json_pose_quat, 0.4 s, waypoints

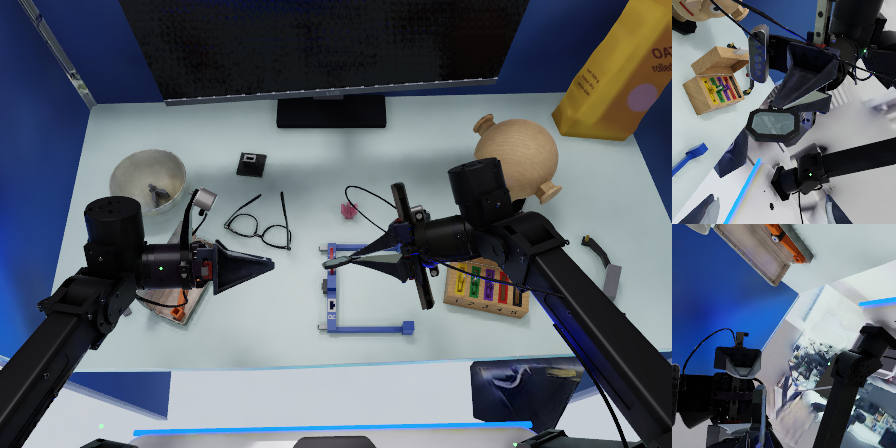R 268 -43 246, 0 91 -41, -81 -24 -54, 7. L 253 85 263, 9 -98 -17, -47 -19 86, 54. Camera -4 -5 864, 46 -1 -89, -2 -100 0
{"right": {"position": [0.268, -0.043, 0.246], "rotation": [0.483, -0.749, 0.380, 0.247], "gripper": 0.007}, "left": {"position": [0.253, 0.085, 0.263], "rotation": [0.616, 0.748, -0.158, 0.193], "gripper": 0.054}}

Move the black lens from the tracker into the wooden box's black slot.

{"right": {"position": [0.271, -0.150, 0.193], "rotation": [0.310, -0.899, 0.304, 0.062], "gripper": 0.000}, "left": {"position": [0.251, 0.091, 0.263], "rotation": [0.615, 0.748, -0.159, 0.192]}}
